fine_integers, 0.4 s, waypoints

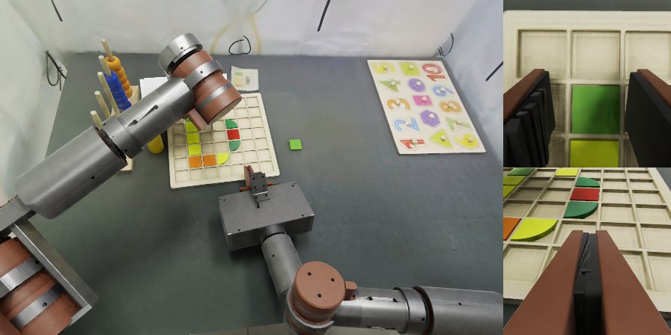R 466 98 28, 92 16 -37, 17 -99 0, 0. L 626 216 33, 42 5 -90, 11 -99 -1, 31. Camera 205 163 564, 46 -12 -88, -8 -99 9
46555,9818,2845,-25151,-2207,-17075,0,62585,21599,3265,-30300,-1562,-6793,3118

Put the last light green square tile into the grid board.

46557,9817,2845,-25152,-2208,-17075,0,62831,21201,5867,-30362,-1523,-6979,3019
